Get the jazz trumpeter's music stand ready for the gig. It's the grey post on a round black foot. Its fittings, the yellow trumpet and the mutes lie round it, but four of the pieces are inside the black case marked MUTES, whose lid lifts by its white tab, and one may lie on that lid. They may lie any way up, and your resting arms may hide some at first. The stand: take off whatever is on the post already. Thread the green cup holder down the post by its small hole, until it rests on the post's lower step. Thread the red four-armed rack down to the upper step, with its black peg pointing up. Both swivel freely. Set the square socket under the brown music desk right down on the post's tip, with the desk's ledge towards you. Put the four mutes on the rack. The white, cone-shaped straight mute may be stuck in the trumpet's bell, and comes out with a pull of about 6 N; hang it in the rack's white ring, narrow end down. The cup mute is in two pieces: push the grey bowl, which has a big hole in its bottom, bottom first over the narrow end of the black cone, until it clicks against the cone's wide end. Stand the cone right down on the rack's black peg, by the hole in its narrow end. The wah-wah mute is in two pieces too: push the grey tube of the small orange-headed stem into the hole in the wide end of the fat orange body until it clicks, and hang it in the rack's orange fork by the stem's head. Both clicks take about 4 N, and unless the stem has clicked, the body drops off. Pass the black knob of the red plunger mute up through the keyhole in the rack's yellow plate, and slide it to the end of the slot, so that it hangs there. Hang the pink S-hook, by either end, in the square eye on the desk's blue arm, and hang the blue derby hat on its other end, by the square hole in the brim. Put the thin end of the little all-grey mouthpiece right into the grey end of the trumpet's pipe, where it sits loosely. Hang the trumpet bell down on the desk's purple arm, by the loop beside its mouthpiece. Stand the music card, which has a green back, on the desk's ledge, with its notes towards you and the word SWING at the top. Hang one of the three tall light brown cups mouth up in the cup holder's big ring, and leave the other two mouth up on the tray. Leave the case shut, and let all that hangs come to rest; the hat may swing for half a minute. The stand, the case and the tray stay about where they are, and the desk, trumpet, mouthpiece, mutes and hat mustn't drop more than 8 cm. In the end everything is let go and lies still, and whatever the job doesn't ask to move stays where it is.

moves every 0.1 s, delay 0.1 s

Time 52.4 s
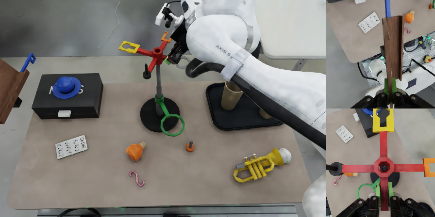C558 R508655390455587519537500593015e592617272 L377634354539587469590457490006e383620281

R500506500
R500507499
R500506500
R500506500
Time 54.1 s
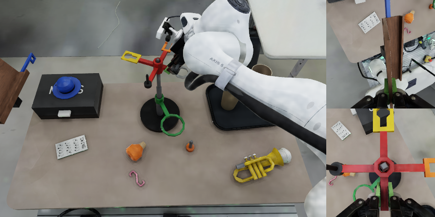C558 R508668390455587519538500593015e592616271 L377634354539587469590457490006e383620281

R499526500
R499526500
R499517500
R500514500
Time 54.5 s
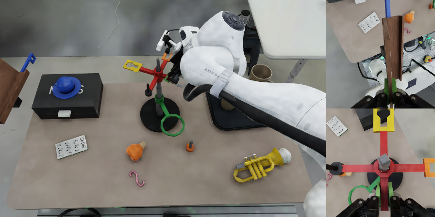C558 R508680390455587519538500593015e592616271 L377634354539587469590457490006e383620281

R500513500
R500517501
R499511500
R499507500
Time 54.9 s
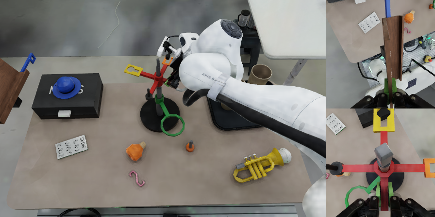C558 R508685390455587519538500593015e592617272 L377634354539587469590457490006e383620281

R499506500
R500509501
R499507501
R499506500
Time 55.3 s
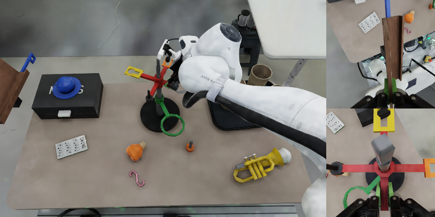C558 R508687390455587519538499593015e592617272 L377634354539587469590457490006e383620281

R499506500
R499507500
R499505500
R499502500
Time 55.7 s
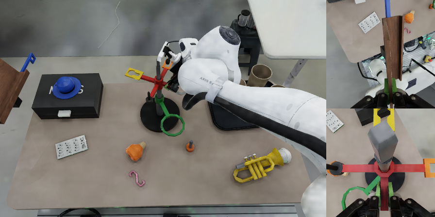C558 R508690390454587519538499593015e591617272 L377634354539587469590457490006e383620281

R499500501500500500519
R500500501500500500519
R499500501500500500519
R499501500500500500510
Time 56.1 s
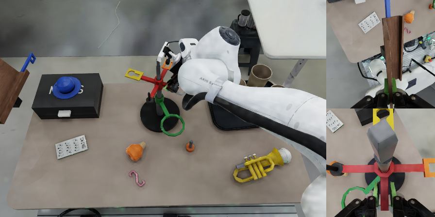C558 R508690390454587519538499593028e591617272 L377634354539587469590457490006e383620281

hold
hold
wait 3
R505491498 L511507501500505500495
R510482496 L521515501499509500495
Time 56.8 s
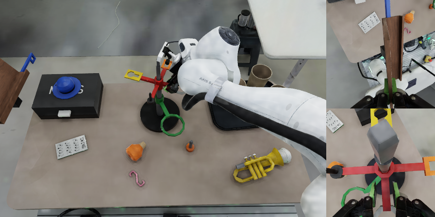C558 R508690390454587519538499593033e591617272 L377634354539587468589456489006e383620281

R512470491501503499500 L527519502499510500495
R510467489502505498500 L523517501500510500495
R506479491502504498500 L513510499500506500495
R498484491504509497500 L516512500500507500495
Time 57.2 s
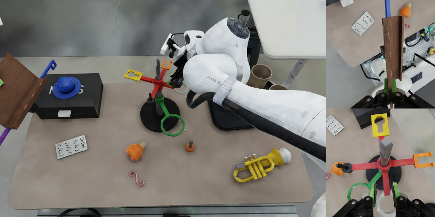C558 R512677386456587524542496590033e593614264 L388641354534586462587456477006e388618278

R492482490508514495500 L521515501500509499495
R485476483510516493519 L527520501500511499495
R487479481509517494519 L526519501500511500495
R487484487509517494516 L524517501500511500495
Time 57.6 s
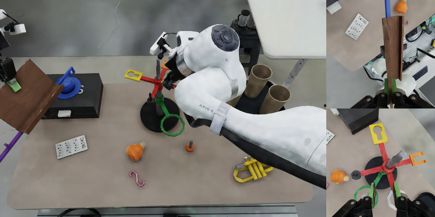C558 R507669382468586540558485580041e594613257 L397647355530585457582454465006e391617277

R483486484510516494507 L524517501500511499495
R480487481510516493500 L525518502500510499495
R481488481509517493500 L523518501500510500495
R479492481509517493500 L521515501500510500495
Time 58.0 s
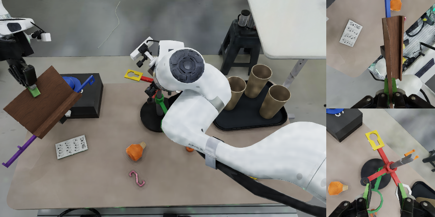C558 R499663374486581557573469561052e592613254 L408655355524585453574453453006e394617277

R478494482509516493500 L520514501500509500495
R477497483509514494500 L517513502500507499495
R476498483509513495500 L516513502500507500495
R476501483509507501500 L514511501500507500495
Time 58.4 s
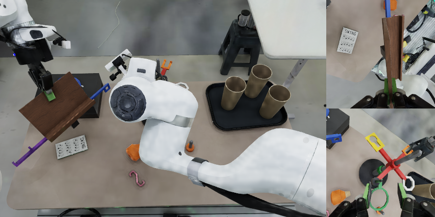C558 R488661364508572569581455537052e587614257 L417661355518584449567452443006e397617278

R475502482509501507500 L513510501500506500495
R479505483509496512500 L512509501500505499495
R479508482509493513500 L511508502500505500495
R477511481509492514500 L510507501500505500495
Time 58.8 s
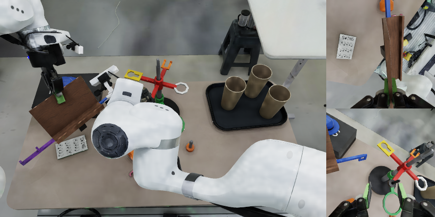C558 R478663357498565576586462535052e586614256 L422664356515584448562451439006e398617279

R478512483509492514500 L510507501500505500495
R478514484509492513500 L508506501500504500495
R479515484509492513500 L507506501500503500495
R479516485509492513500 L507505501500503500495
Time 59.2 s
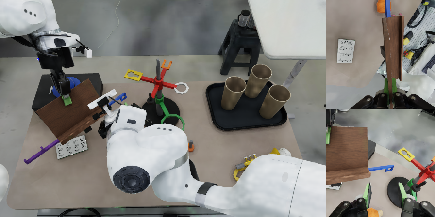C558 R467669350476553581587475542052e588613251 L426667356512584447558451435006e399618280

R479517486508491514500 L506505501500503500495
R479520488508491514500 L506504501501503500495
R480521489508491513500 L505504501501503500495
R480523488508492513500 L502502500
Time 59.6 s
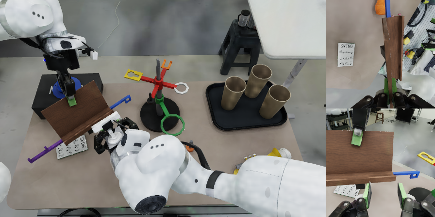C558 R458677343456537582585488551052e587614254 L429669356510584447555451432006e400618281

R482522489508492513500
R489513494505495508500
R492511496504496506500
R491509495504496507500
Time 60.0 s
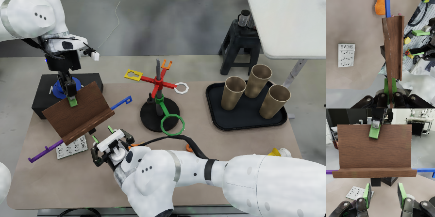C558 R452685339444523579581495558052e583615259 L429669356509584447554451432006e400618281

R490516494505495508500
R495510499503497504500
R495501504
R494498506501499501500
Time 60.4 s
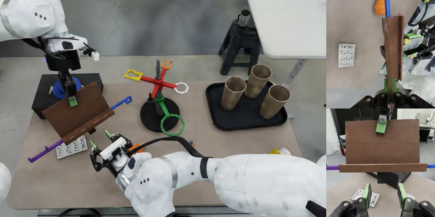C558 R448690338439515577578499562052e580617263 L429669356509584447554451432006e400618281

R493502507
R494503507
R494500506501500501500
R494500505
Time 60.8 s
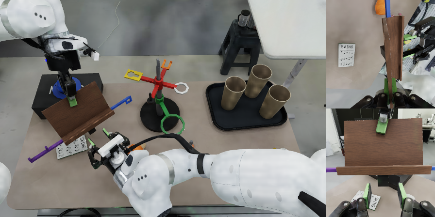C558 R446691340438515577578499563052e579618266 L429669356509584447554451432006e400618281

R495502505501499501500
R496501505
R498499503
R499498501
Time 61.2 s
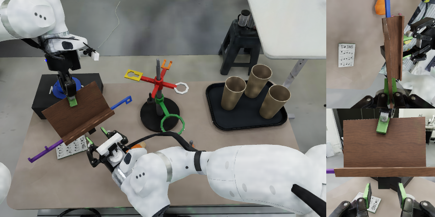C558 R444691342437514576577499564052e578619268 L429669356509584447554451432006e400618281

hold
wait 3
R494501507501501501500
R490503512
R487506513
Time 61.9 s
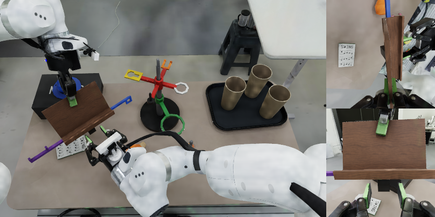C558 R443691343437513577578500563052e577619269 L429669356509584447554451432006e400618281

R493502507
R495499505
R495500505
R494502507
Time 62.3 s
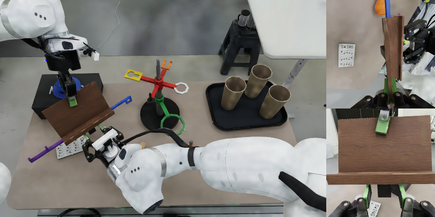C558 R440692347438512577578500563052e575622273 L429669356509584447554451432006e400618281

R494502506
R494501504
R494501505
R495502505
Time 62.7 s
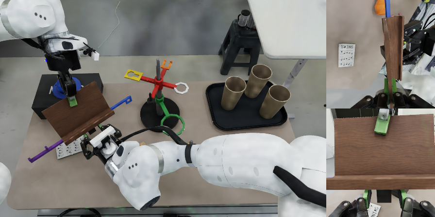C558 R438693349438512577578500563052e573623276 L429669356509584447554451432006e400618281

R497501503
hold
R499500500500500500460
R500500501500500500460
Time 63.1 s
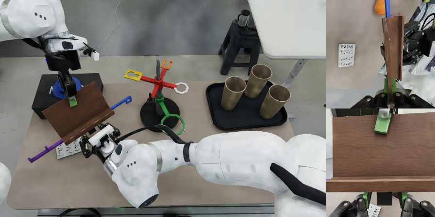C558 R437693350438512577578500563051e573624277 L429669356509584447554451432006e400618281

R500500501500500500460
R499500500500500500461
R499500500500500501471
R500500500500500500473
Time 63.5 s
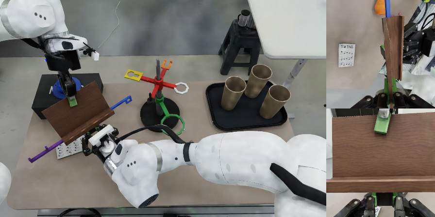C558 R437693350438512577578500563027e573624277 L429669356509584447554451432006e400618281

R500500500500500500473
R500500500500500500473
L500500500499500500527
L500500500499500500527
L500500501500499500525
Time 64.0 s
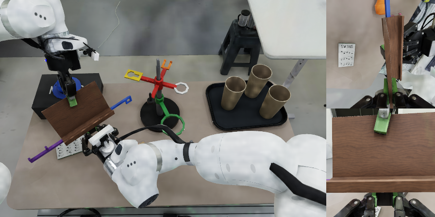C558 R437693350438512577578500563027e573624277 L429669356509584447554451432013e400618281

L501501501500499500515
L499492505500500500506
L498484510
L493474517501500500500
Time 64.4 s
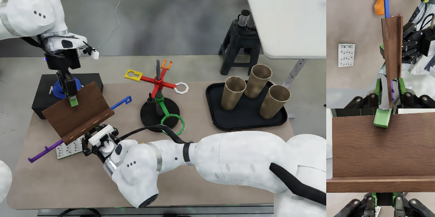C558 R437693350438512577578500563027e573624277 L429667357509584447554451432033e400619283

L490472519502500500500
L479484511508500502500
L471497501513500503500
L466505493515500504500
